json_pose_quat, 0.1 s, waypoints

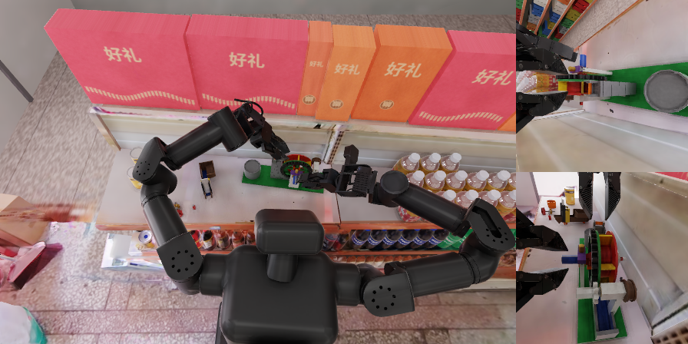R 400 -84 123, 31 66 -68, -6 -70 -71, 29. L 479 -14 179, -5 -68 -73, 100 -7 -1, 28. Camera -167 46 1088, 53 3 -85, 8 -100 1
{"right": {"position": [0.400, -0.084, 0.123], "rotation": [0.376, -0.913, 0.086, -0.133], "gripper": 0.029}, "left": {"position": [0.479, -0.014, 0.179], "rotation": [0.247, 0.681, 0.635, -0.269], "gripper": 0.028}}

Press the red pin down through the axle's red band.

{"right": {"position": [0.399, -0.084, 0.123], "rotation": [0.376, -0.913, 0.085, -0.133], "gripper": 0.030}, "left": {"position": [0.477, -0.011, 0.186], "rotation": [0.249, 0.680, 0.634, -0.272], "gripper": 0.026}}
